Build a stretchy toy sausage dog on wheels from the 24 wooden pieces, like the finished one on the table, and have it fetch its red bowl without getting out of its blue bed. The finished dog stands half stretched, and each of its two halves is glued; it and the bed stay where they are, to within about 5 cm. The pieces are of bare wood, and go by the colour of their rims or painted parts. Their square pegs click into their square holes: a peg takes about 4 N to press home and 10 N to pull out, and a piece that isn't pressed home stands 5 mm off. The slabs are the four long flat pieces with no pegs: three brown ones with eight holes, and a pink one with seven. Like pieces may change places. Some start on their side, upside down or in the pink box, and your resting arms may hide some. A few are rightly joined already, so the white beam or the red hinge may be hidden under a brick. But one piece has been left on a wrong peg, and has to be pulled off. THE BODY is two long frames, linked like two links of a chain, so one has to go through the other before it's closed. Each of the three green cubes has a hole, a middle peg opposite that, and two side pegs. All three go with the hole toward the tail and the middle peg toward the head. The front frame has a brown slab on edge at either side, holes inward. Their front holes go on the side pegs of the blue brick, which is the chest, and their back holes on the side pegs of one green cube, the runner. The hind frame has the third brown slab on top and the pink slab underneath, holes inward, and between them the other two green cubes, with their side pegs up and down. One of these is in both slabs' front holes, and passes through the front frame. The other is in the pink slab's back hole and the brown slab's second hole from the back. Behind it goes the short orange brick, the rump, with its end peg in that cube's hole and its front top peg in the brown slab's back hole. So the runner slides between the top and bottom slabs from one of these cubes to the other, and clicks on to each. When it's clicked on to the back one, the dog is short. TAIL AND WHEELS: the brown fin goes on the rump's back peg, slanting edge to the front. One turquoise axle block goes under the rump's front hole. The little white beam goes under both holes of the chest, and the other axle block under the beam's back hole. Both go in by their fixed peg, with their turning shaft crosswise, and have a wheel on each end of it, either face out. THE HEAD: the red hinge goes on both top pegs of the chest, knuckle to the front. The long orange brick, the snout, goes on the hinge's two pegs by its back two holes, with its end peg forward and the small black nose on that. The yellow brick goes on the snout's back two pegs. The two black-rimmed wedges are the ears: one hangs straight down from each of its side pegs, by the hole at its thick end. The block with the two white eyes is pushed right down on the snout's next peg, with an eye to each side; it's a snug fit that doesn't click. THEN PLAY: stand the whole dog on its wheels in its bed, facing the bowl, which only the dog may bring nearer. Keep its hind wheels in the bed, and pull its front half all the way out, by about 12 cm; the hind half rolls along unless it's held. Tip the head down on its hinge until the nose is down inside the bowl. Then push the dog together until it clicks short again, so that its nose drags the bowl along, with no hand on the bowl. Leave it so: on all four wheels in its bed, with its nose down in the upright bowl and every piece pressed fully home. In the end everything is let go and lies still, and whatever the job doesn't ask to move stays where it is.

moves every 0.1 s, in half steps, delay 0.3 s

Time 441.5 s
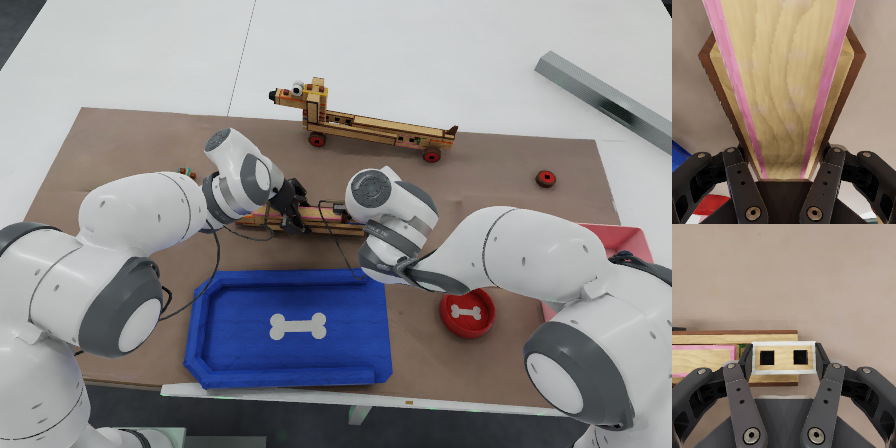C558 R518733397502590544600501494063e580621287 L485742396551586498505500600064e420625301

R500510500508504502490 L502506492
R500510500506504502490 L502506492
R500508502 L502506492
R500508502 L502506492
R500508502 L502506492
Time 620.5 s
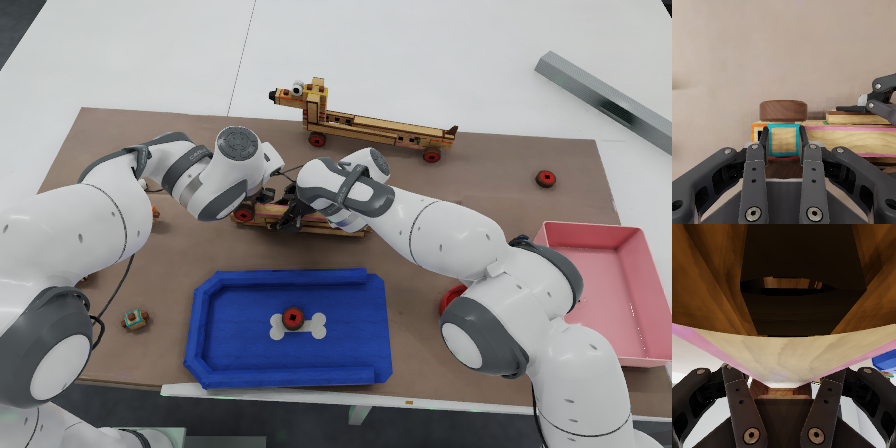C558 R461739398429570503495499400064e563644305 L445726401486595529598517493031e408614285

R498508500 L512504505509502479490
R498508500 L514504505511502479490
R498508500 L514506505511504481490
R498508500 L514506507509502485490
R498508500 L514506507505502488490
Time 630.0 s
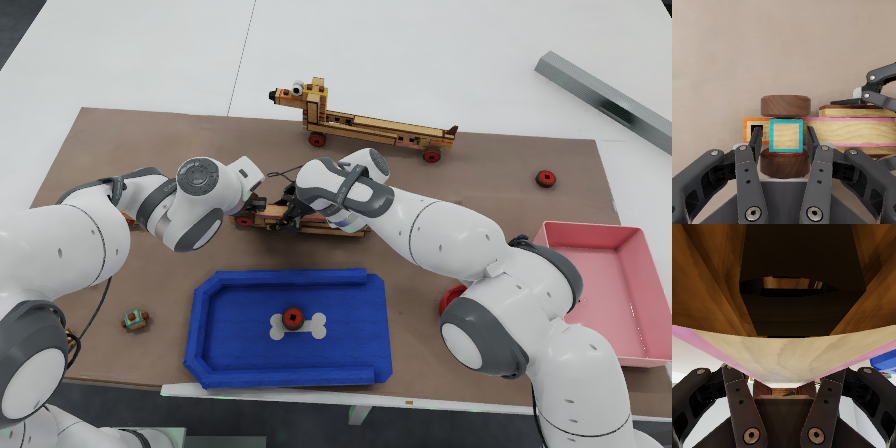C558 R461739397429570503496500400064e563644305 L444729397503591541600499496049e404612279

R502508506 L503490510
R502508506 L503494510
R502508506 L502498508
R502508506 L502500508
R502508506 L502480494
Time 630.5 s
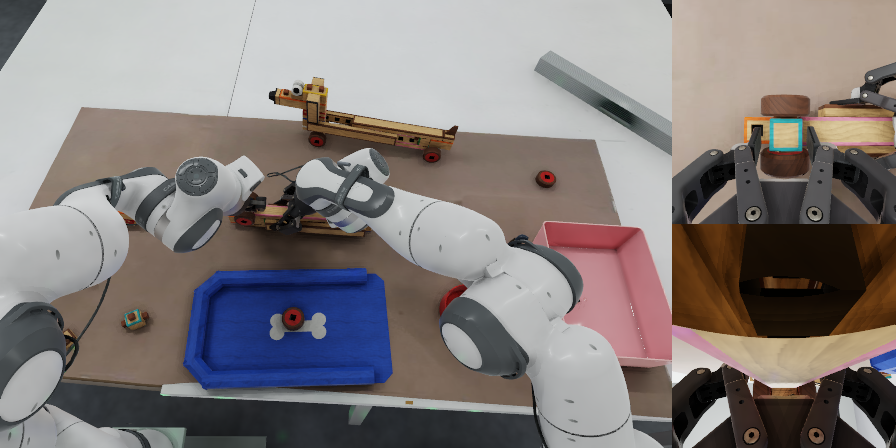C558 R461739397429570503496500400064e563644305 L444728397503591541600498496049e403612279

R502508506 L499458484
R502508506 L497444478490500501500
R502508506 L495434476480500501500
R502508506 L497442482466502504500
R502508506 L502454492458504504500
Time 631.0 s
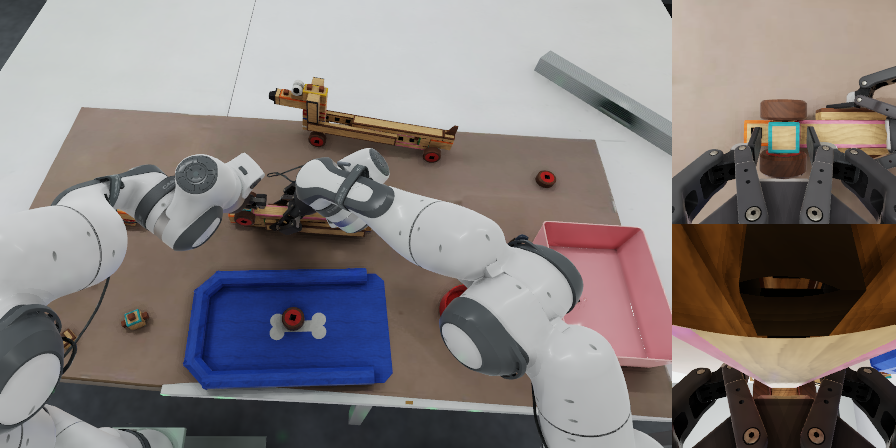C558 R461739397429570503496500400064e563644305 L445726398504591542600498495049e403612278

R502508506 L508472504454504503500
R502508506 L511486515452506503500
R502508506 L514510529454506501460
R502508506 L512528539456504501460
R502508506 L510536539468504500460
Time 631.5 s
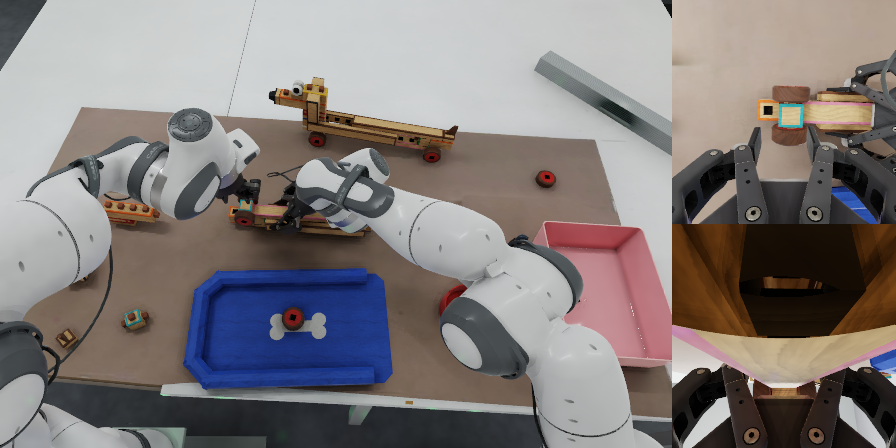C558 R461739397429570503496500400064e563644305 L442713393501598521600500498049e402611275

R502508506 L510540533480504501467
R502508506 L509538523490504499483
R502508506 L507534512494504498492
R502508506 L504530504
R502508506 L504528504
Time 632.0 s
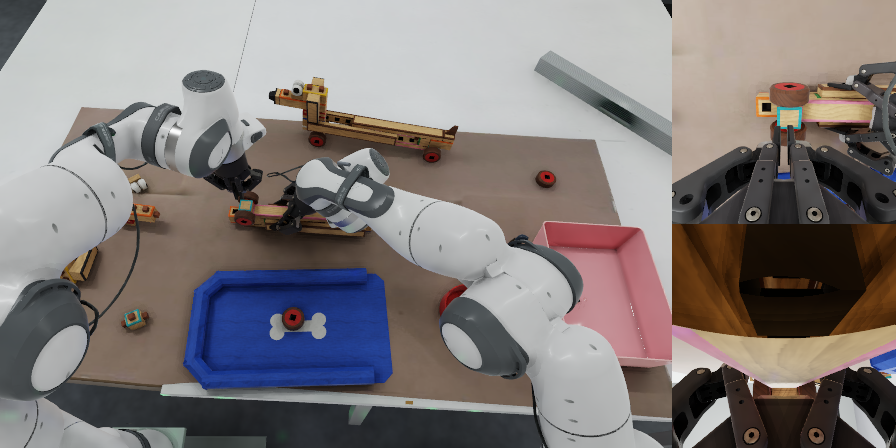C558 R461739397429570503496500400064e563644305 L443715397499600502600501497005e406615286

R502508506 L504528504
R502508506 L504526504
R502508506 L504524506
R502508506 L504522506
R502508506 L504520506
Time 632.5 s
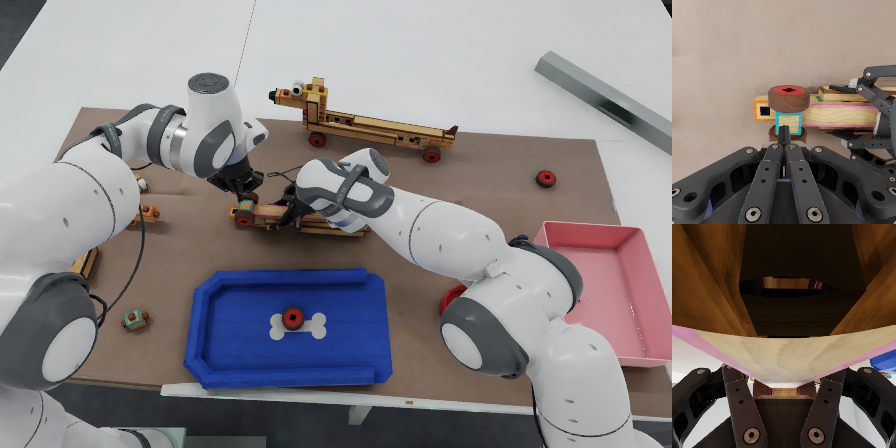C558 R461739397429570503496500400064e563644305 L443718397499600500600501497001e407616288

R502508506 L504520506
R502508506 L504520506
R502508506 L504518506
R502508506 L502514504
R502508506 L502506502
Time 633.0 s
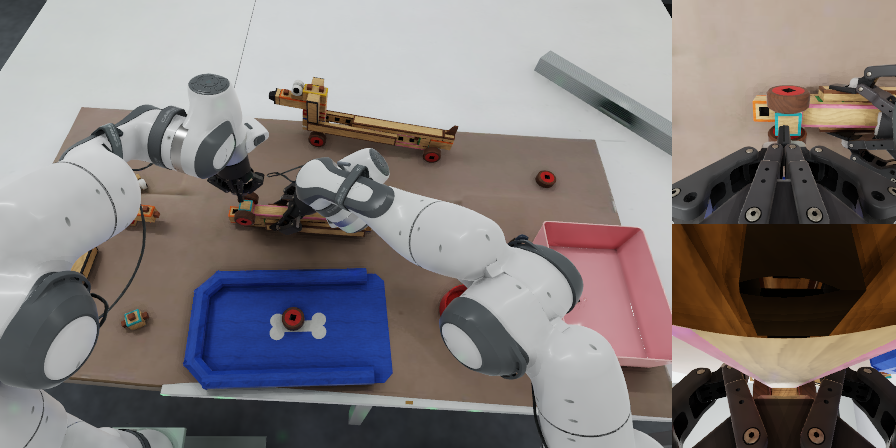C558 R461739397429570503496500400064e563644305 L443718397499600500600501496001e407616289

R502508506
R502508506 L504494498
R502508506 L502494498
R502508506 L500494498
R502508506 L498494500
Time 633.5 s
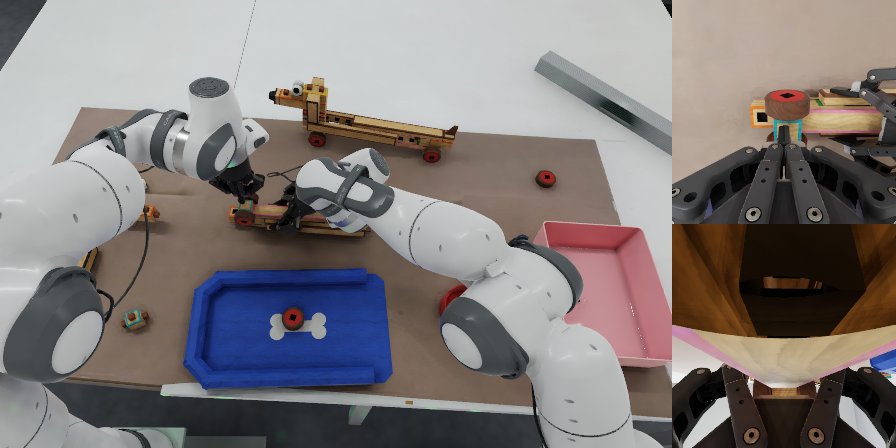C558 R461739397429570503496500400064e563644305 L444721398500600499600500495001e408617290

R502508506 L498494500
R502508506 L500494498
R502508506 L500496498
R502508506 L500496496
R502508506 L500498496
R502508506 L500498496
R502508506 L500498496
R502508506 L500500496
R502508506 L500500496
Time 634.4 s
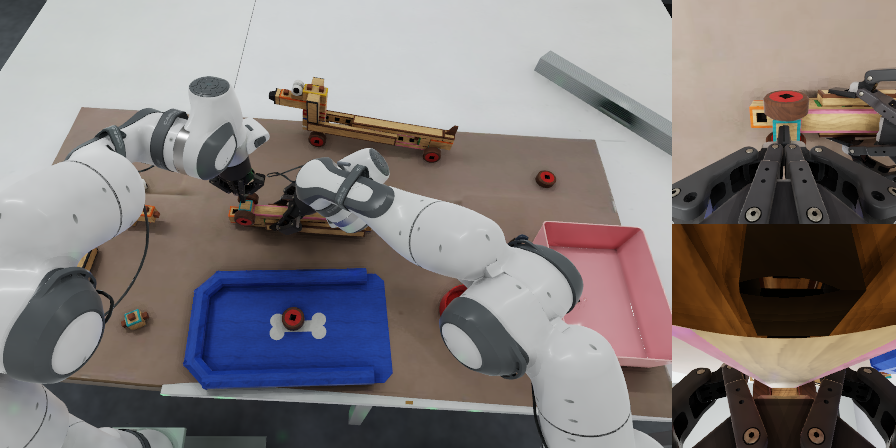C558 R461739397429570503496500400064e563644305 L444721398500600500600500495001e408616290

R502508506 L500502496
R502508506 L500502496
R502508506 L500508496
R502508506 L500514496
R502508506 L500516496
R502508506 L500522498
R502508506 L500524500
R502508506 L502526502
R502508506 L502526506
R502508506 L504522508
R502508506 L505520510
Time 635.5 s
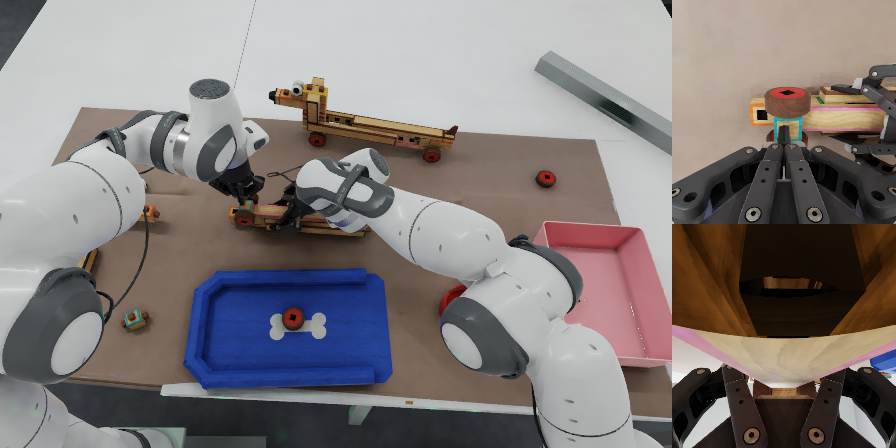C558 R461739397429570503496500400064e563644305 L443722397500600499600500495001e408616290

R502508506 L505516512
R502508506 L505516512
R502508506 L505516512
R502508506 L505516512
R502508506 L505514510
R502508506 L502510506
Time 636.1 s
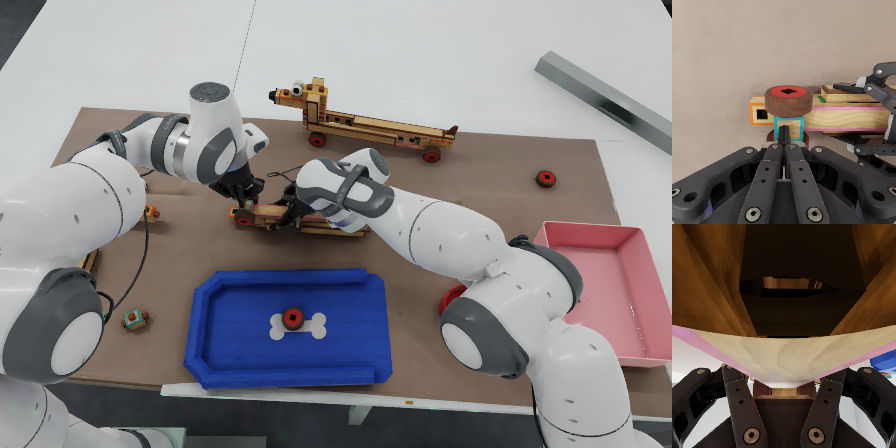C558 R461739397429570503496500400064e563644305 L443723397500600499600500495001e408616290

R502508506 L502506504
R502508506 L502506500
R502508506 L502506500
R502508506 L500504500
R502508506
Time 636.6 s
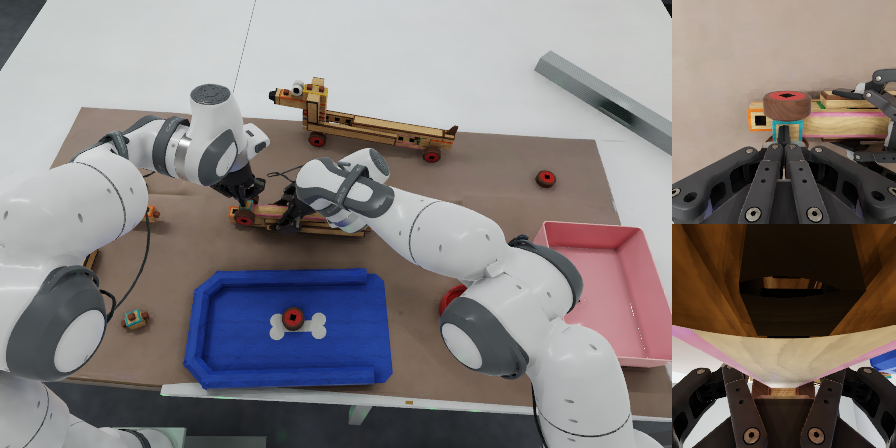C558 R461739397429570503496500400064e563644305 L444724398500600500600500495001e408617291

R502508506 L494494508
R502508506 L489486517
R502508506 L501490510
R502508506 L510494501
R502508506 L507506490
R502508506 L503516480
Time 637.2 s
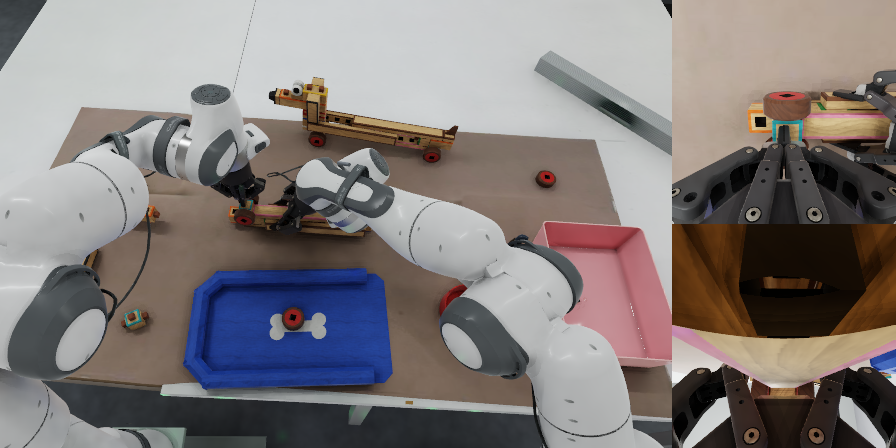C558 R461739397429570503496500400064e563644305 L444725398500600500600500495001e408617291

R502508506 L495518480
R502508506 L487518483
R502508506 L476512493
R502508506 L466512498
R502508506 L466512498
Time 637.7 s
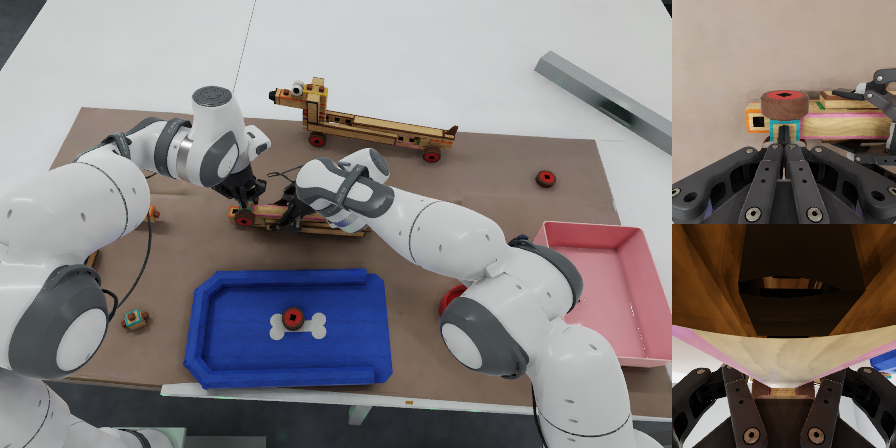C558 R461739397429570503496500400064e563644305 L444726398500600500600500495001e409617291

R502508506 L474512500
R502508506 L482510501
R502508506 L482510501
R502508506 L482516495
R502508506 L483520491
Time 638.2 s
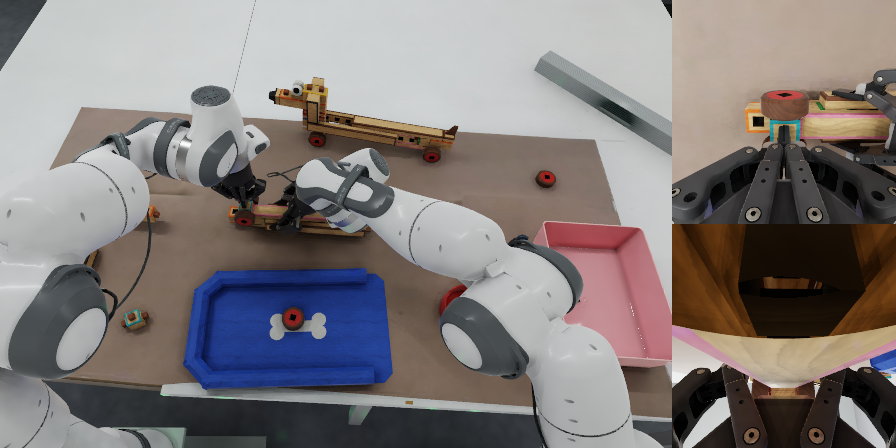C558 R461739397429570503496500400064e563644305 L444726398501600499600499496001e408617291

R502508506 L483524487
R502508506 L483528483
R502508506 L483528481
R502508506 L483526485
R502508506 L483524487
R502508506 L483524487
R502508506 L483524487
R502508506 L483524487
R502508506 L483524487
R502508506 L483524487
R502508506 L483524487
R502508506 L483524487
R502508506 L483524487
R502508506 L483524487
R502508506 L483524487
R500504502 L492508492
R500500498500500500490 L500492500500500500499
R500500498500500500517 L500492500
R500500498500500500517 L500492500
R500500498500500500517 L500492500
R500500500500500500514 L500492500
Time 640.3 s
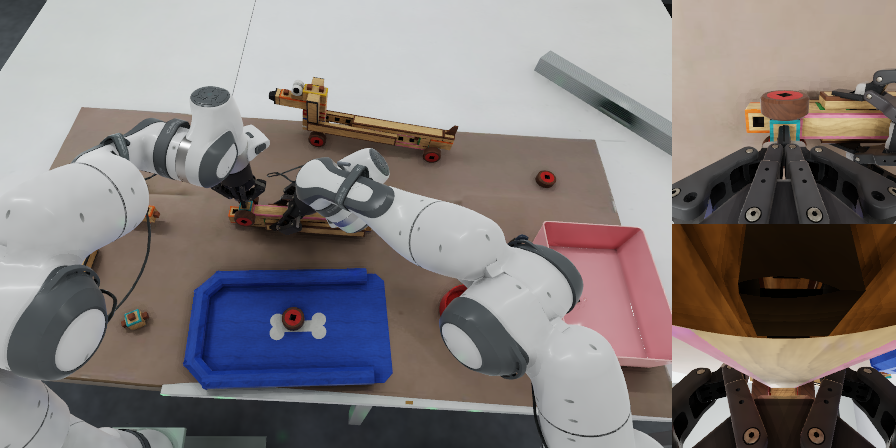C558 R461739397429570503496500400064e563644305 L444726398501600500600499496001e408617291

R500492506 L500492500
R503486512 L500494500
R503484512 L500494500
R503484512 L500492500
R503486510 L500492500
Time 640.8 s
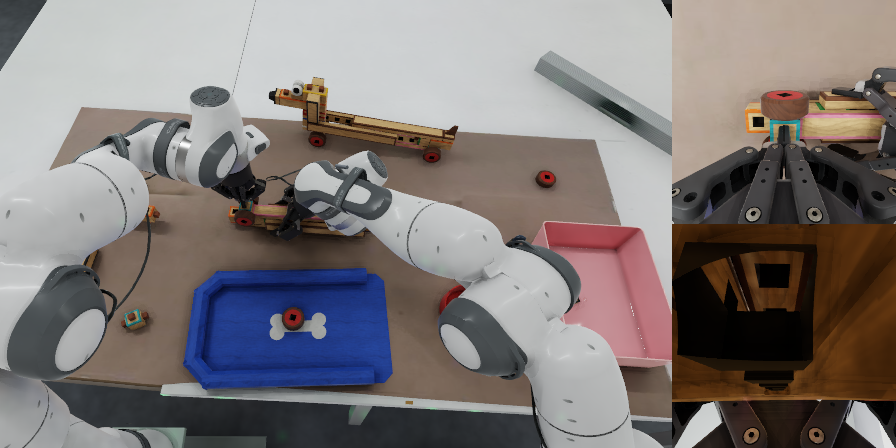C558 R460741396429571502497499400081e562645305 L444725398501600500600499496001e408617291

R502490506 L500494500
R502494502 L500494500
L500494500
R516472497 L498466500
R530446496 L500438500
R545424489504488500500 L483420481506510496540
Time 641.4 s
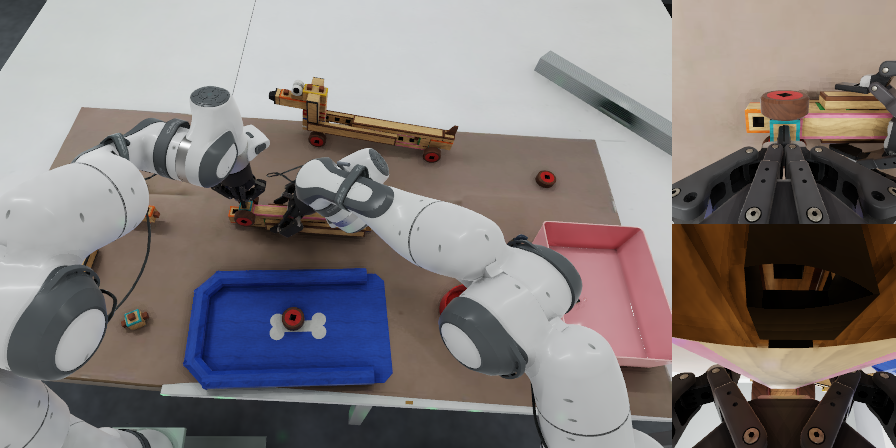C558 R460739397429570503496500400081e563644305 L444725398501600500600499496001e408617291

R557412479508474498500 L466408462512518491540
R564426466510464495500 L444420437515526489540
R568444462512462493500 L425440416519530487540
R562466460512464493500 L421460410519528487530
R560482458512464493500 L420476404521528487517
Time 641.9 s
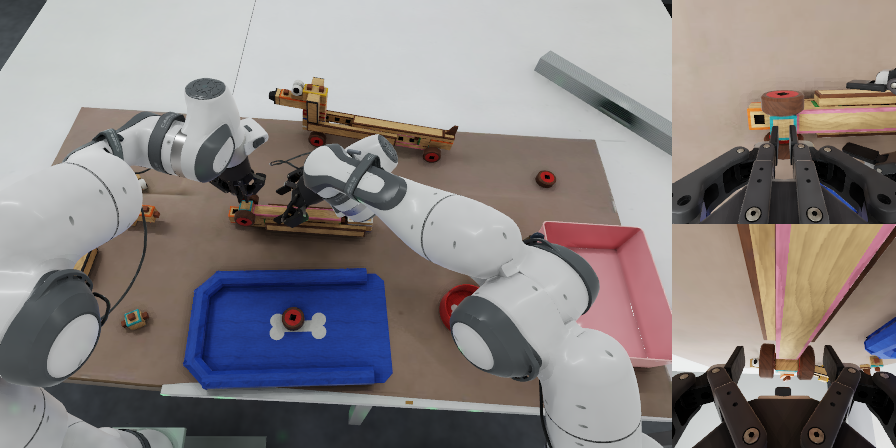C558 R464728399428569501502504400081e566640303 L444719398503600502600497491020e407615287

R558488457512464493500 L422484402521528487500
R560490456512464493500 L426486404521528487500
R564492456514464493500 L426486404521528487500
R570492456514464493500 L426484404521528487500
R569494454514466493500 L429482408521528487500
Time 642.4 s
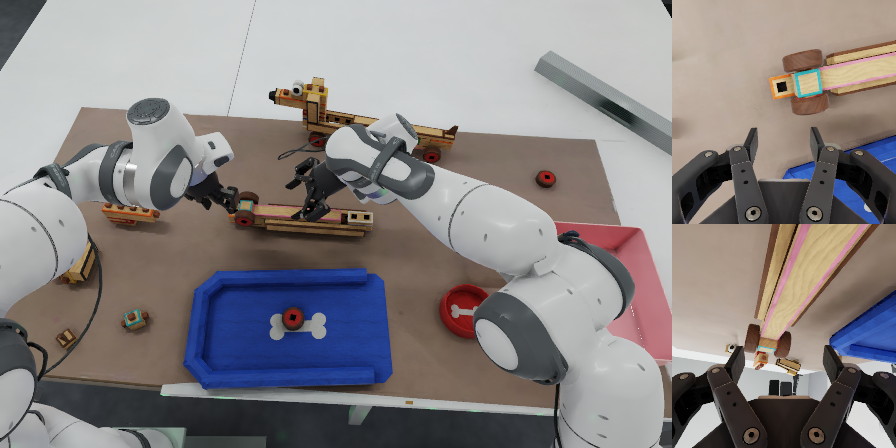C558 R473719395429570492523512403081e572634301 L432715386511599511596492474056e398610270

R571494454514466495500 L430482406523530485500
R573496452514464495500 L432482406523530485500
R573496452512464493500 L437482408523530485500
R575496452512464493500 L441482407525530483500
R573496454514464493500 L443482409525530483500
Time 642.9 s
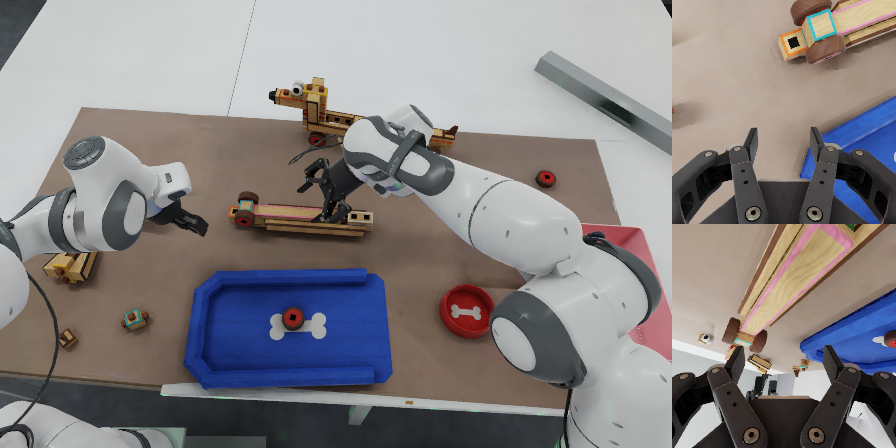C558 R482717391432572485541520411081e576630299 L420716374519597517591489459056e390609254

R571496454514466495500 L447482411525530483500
R571496454514466495500 L447482411525530483500
R573496452512464495500 L445482409527530482500
R573496454512464493500 L447482409525530485500
R573494454512464493500 L445482407525532487500
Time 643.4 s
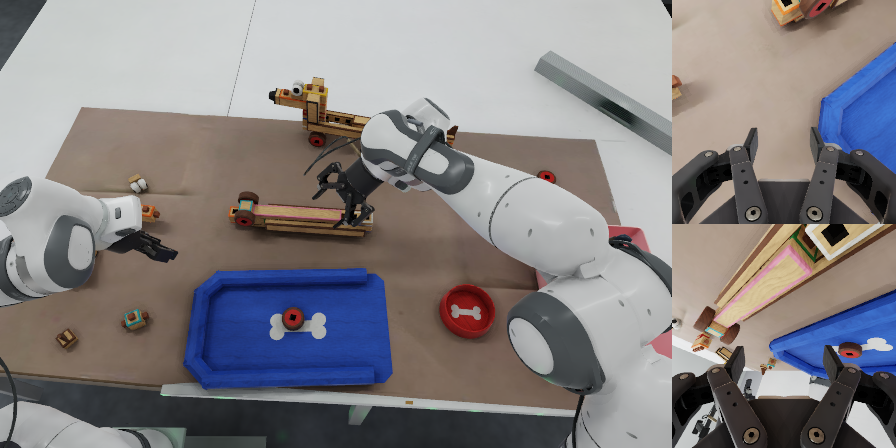C558 R495715385438575477561528425081e580626296 L405717360532592523580487442056e379614234

R573494454514466495500 L447482407525532487500
R571494454514466495500 L449482411525532487500
R575494454514466495500 L449486411527532486500
R577492451514464495500 L449490413529532486500
R573492454512466495500 L453492419527532488500
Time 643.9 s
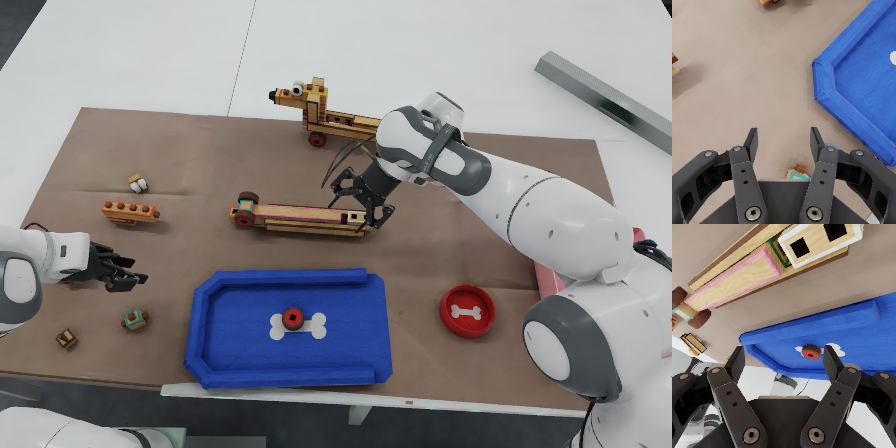C558 R506713379444578471575533443081e584623293 L393717346544586527568487428056e374624216

R577492453514464495500 L455504422529532486500
R581492451514462495500 L456516426529534486500
R572494456514466495500 L464518440525530489500
R575492454514464495500 L486538461522526491500
R581492451516460495500 L503554478518522495500
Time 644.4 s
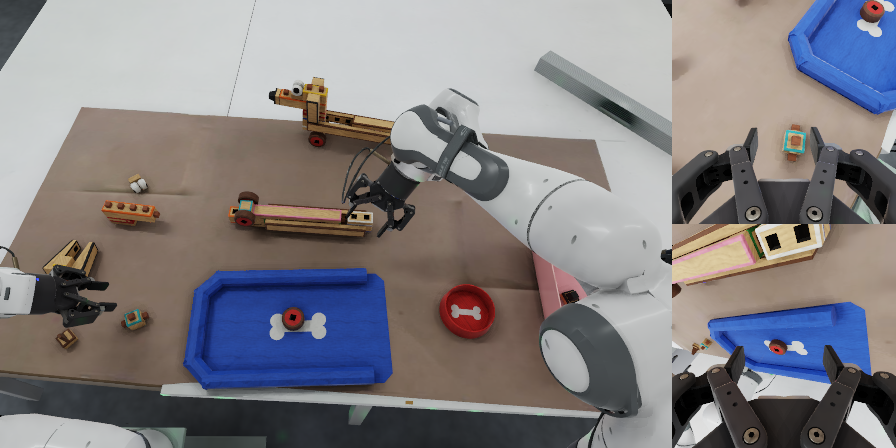C558 R517711374451581467586537463081e586620288 L382719332556578528553491416056e374635202

R570494456512468495500 L511550489514518497500
R577490451514464495500 L512536497510512499500
R585490449516460495500 L508520500506508504500
R597488442518454495500 L500512498504506506500
R603486440518452495500 L498508496504506506500
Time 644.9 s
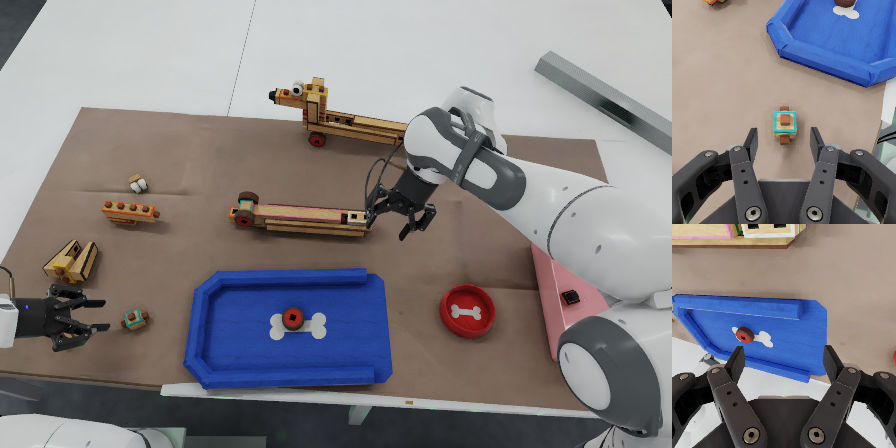C558 R528709368460585466592538487081e589616283 L380727326565570528543497410056e371639199

R605484438520450495500 L496508496504506506500
R603484438520450495500 L498508496504506506500
R603484438520450495500 L498506498504504504500
R601484438520450495500
R603484438520450495500
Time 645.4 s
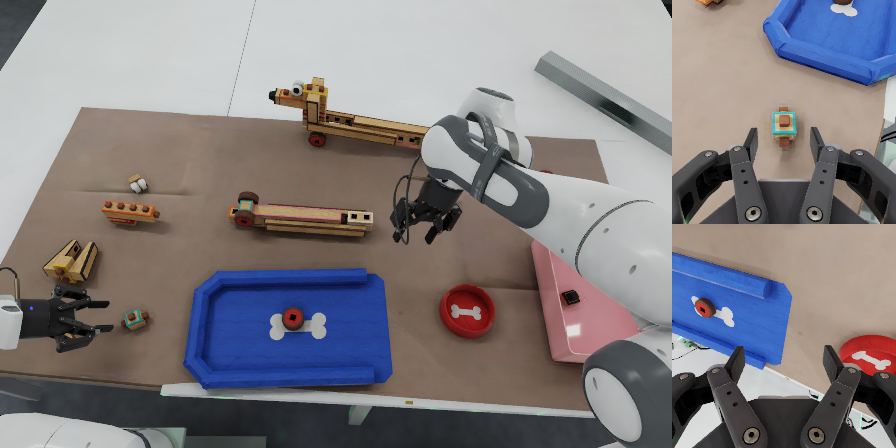C558 R544707362471590466591536518081e592612274 L380728326565570528541498409056e369640200

R603486438520450495500 L504496502
R601486440522452497500 L504494504
R601486442522452497500 L504494504
R599488442524452497500 L502494504
R599488442524450497500 L502494502
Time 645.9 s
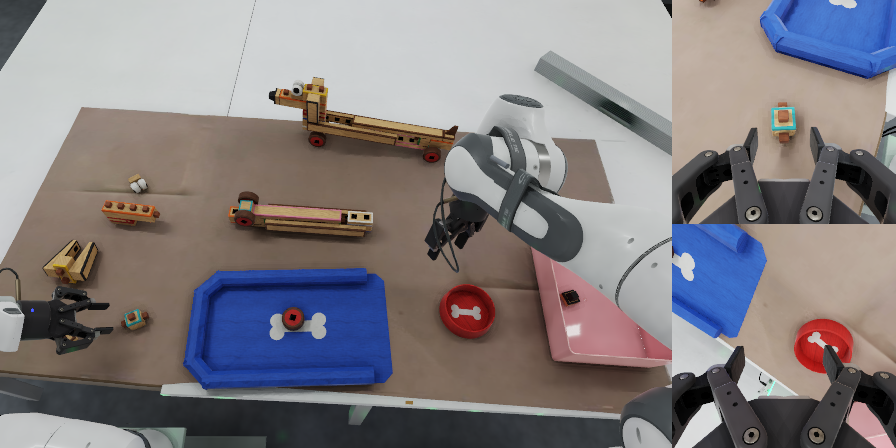C558 R561704354483594470581531551081e596609261 L380730325565571527539499408056e369640200

R599488442524450497500 L502494502
R599488442524450497500 L502494502
R599488444524450497500 L502494500e495516488
R597488444524452497500 L502496500e495514490
R591488447524454497500
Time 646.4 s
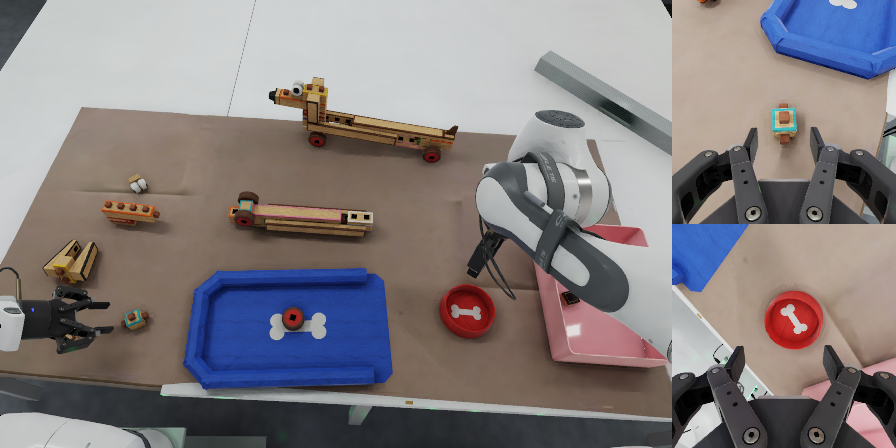C558 R576701347491597478563523574081e600607247 L380729326565571527539500408056e368640200

R579490451522460497500 L504498500
R568492456518464499500
R546496467514476499500
R541498474512480497500
R537500478510482497500
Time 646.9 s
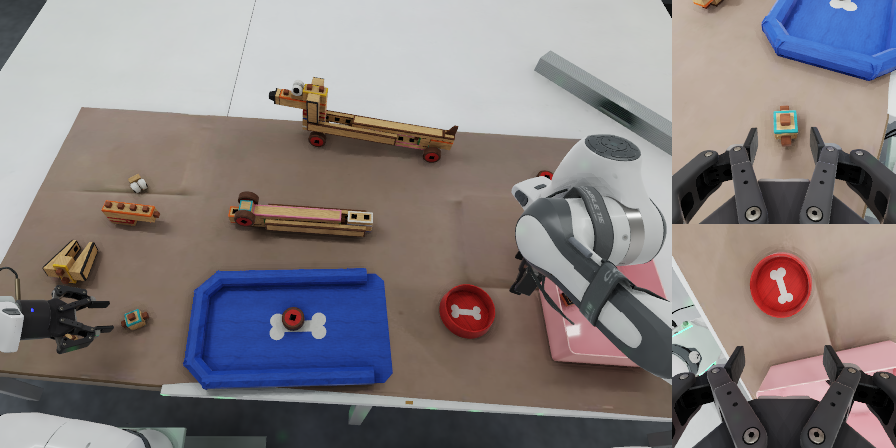C558 R593698339498599490536510593081e605610228 L380729326565570529539501408056e368642198

R535500480510484497500
R533500482508486498500
R531500482508488498500
R529498482508488498500
R529498482508488498500
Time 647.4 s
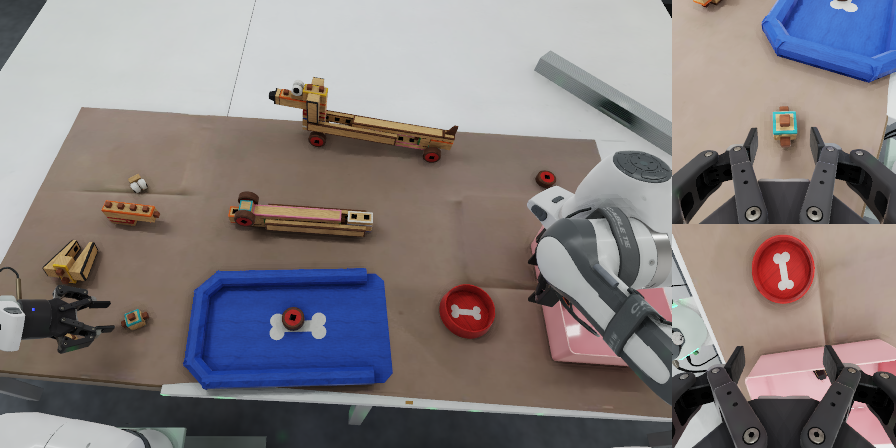C558 R599697335498600495524505597081e608612220 L380729326565571528540500408056e368642198

R529498482508488498500
R525500485506492498500 L496500498e496508496
R519502487506494498500 L496500498e496508496
R515502489504496498500
R514502491 L498496502
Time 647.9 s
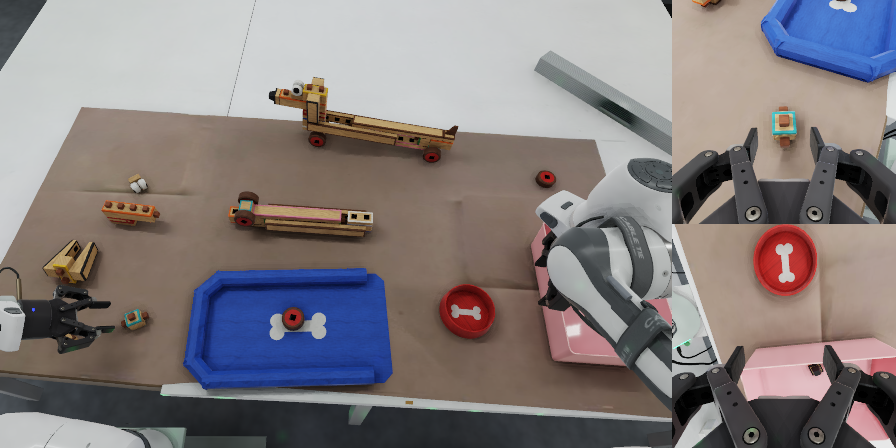C558 R602697334499600497518503598081e609614216 L381729326565571528540500408056e368642198

R514502491 L498494502
R514502491 L500496502
R510502493 L500496502
R506500494
R502500496
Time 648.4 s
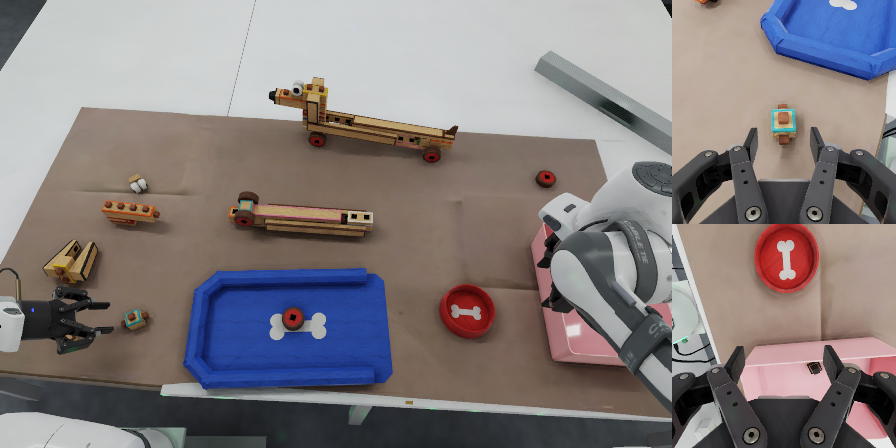C558 R603697333499600498516502599081e610615215 L380729326565571528540500408056e367643198

hold
hold
hold
hold
hold
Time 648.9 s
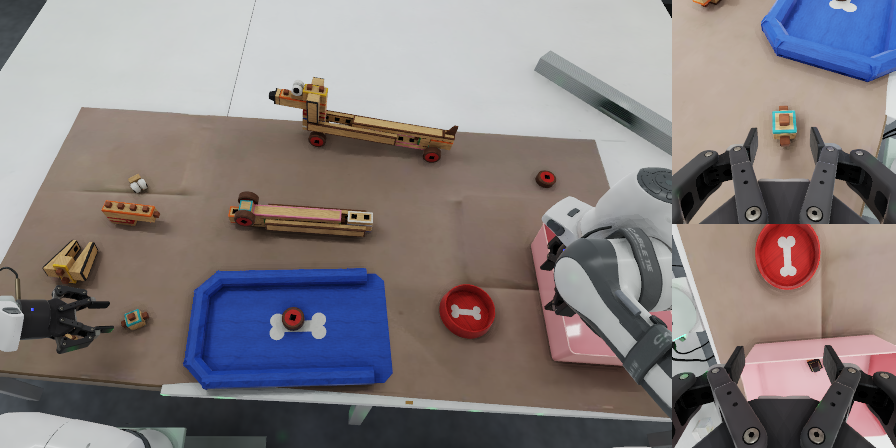C558 R604697332500600500515500599081e610616213 L380729326565571528540500408056e367644198

L510522503
L518540507
L525552511
L523548509
L518550507
L512550503496498504500
L508552502496498506500
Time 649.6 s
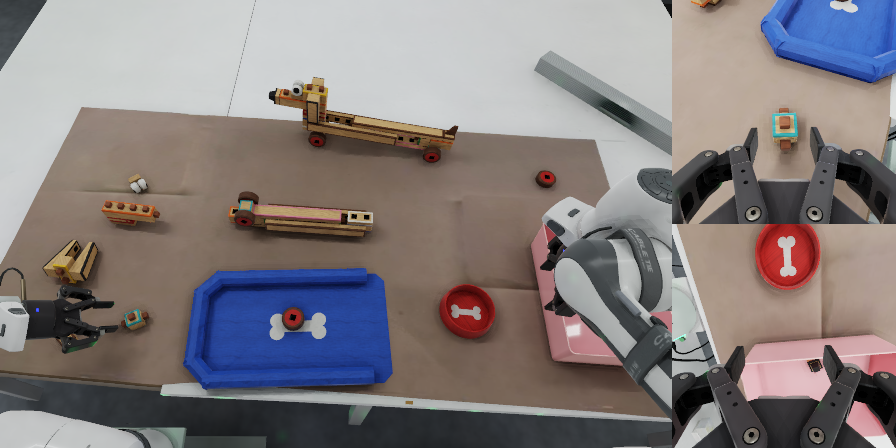C558 R604697332500600500515500599081e610616212 L382731327566569528539500408056e364644198

L506552500496498506500
L504546496496500508500e492474527
L502544496498500508500e493476524
L502540498498500506500
L504538500
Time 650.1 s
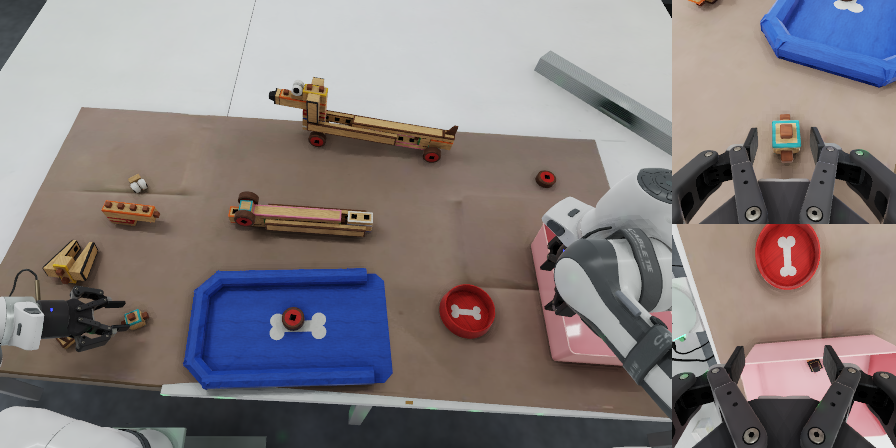C558 R604697332500600500515500599081e610616212 L386735329567568529540499408056e360643201

L504538498498498506500
L500534496496498506500
L498532494496498508500
L494528492496498508500
L494526492496498508500
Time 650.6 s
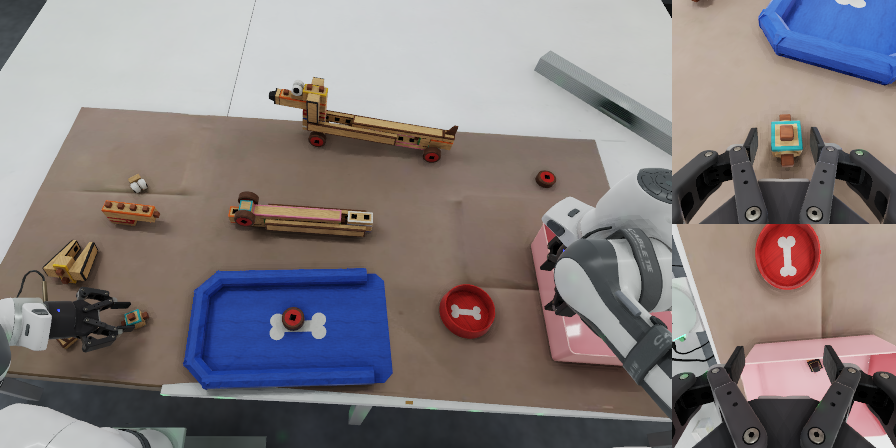C558 R604697332500600500515500599081e610616212 L387738329567568529539500408056e357644203

L494526492498498508491
R500496502 L494524492498498508492
R500496502 L496524492498500506492
L495518490
L496510494
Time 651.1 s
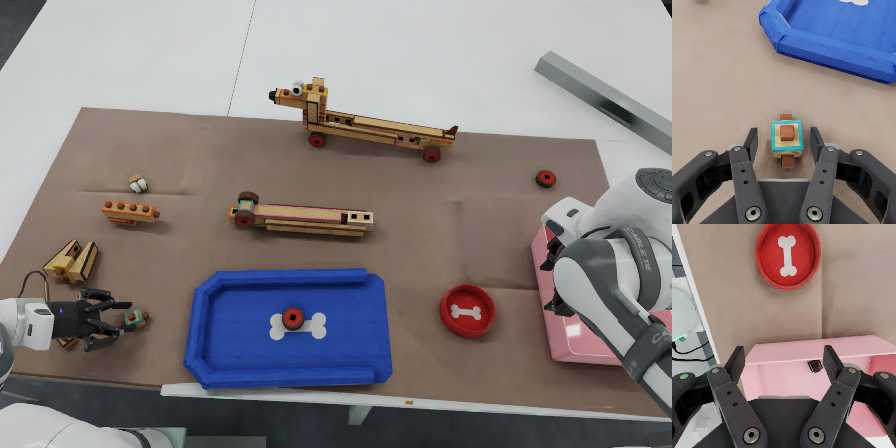C558 R604697332500600499515501599081e610615213 L387739330567569529540499408052e357643204

L496502498
L498496500
L500494502
L500492502
L502492502
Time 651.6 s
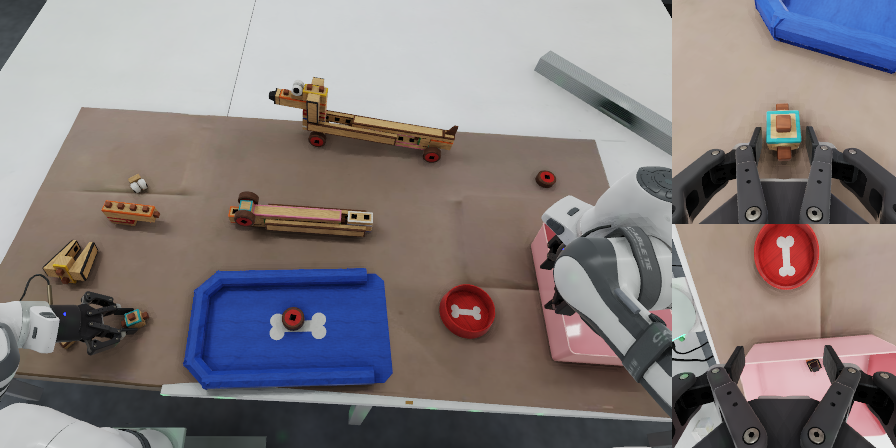C558 R605697332500600500515500599081e610615213 L386743328565571527540499408047e358639206

L502492502500500498460
L504492502500500498460
L504492502500500498460
L504494502500500496468
L504494502500498496469
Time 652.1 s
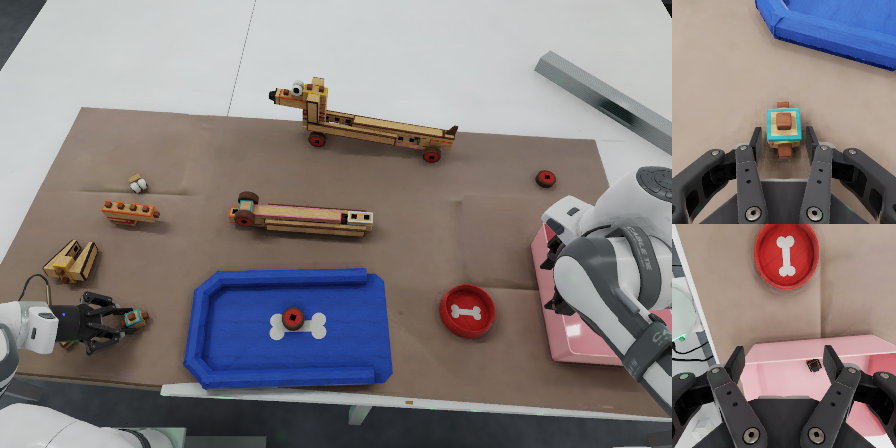C558 R605697332500600500515500599081e610615213 L386743328564572528540500408040e358639206

L504496500500500498469
L504496500
L502496500
L502496502
L500496502
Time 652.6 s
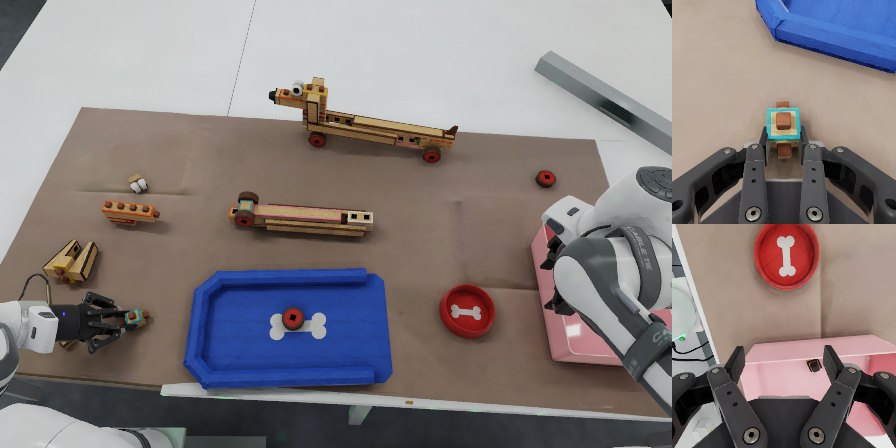C558 R605697332500600500515500599081e610615213 L386742329564571528540500408031e358639206

L500496502
L500496502
L500496502
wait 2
L500470502
L500442500
L510416501497504510490
L518402503495510522490
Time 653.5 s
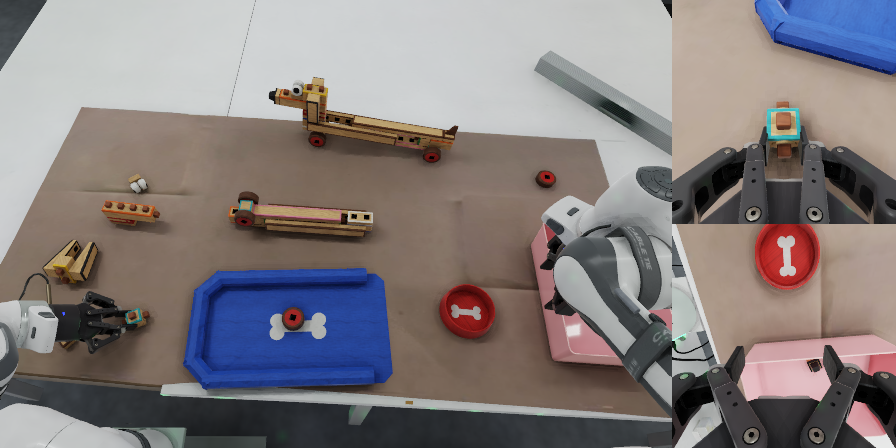C558 R605697332500600499515501599081e610615213 L387742329565571528539500408031e358640206

L542414506494516534490
L564432506492520539490e490512497
L585458507490522541490e467496522
L598480504488524541490
L582496503490520533490
